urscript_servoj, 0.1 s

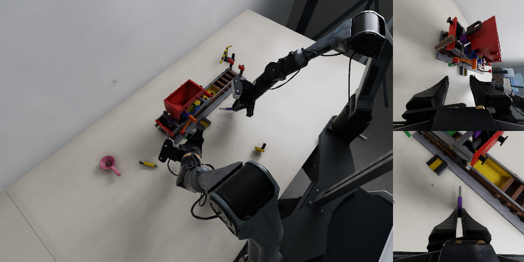R joints 21 111 -50 48 13 -65, 360 -130 30, 37 31 -87, 65 -76 0, 9. L joints -9 110 -40 58 -38 -96, 375 122 82, 55 -62 -56, 7 -64 77, 47. Camera 103 413 797, 34 -40 -85, -76 -65 0
servoj([0.3669, 1.9320, -0.8773, 0.8361, 0.2206, -1.1398]) # right
rq_move(232) # right
servoj([-0.1535, 1.9159, -0.6945, 1.0130, -0.6685, -1.6808]) # left
rq_move(136) # left

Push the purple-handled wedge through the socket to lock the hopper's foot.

servoj([0.3661, 1.8328, -0.9216, 0.5445, 0.3356, -0.8391]) # right
rq_move(255) # right
rq_move(135) # left
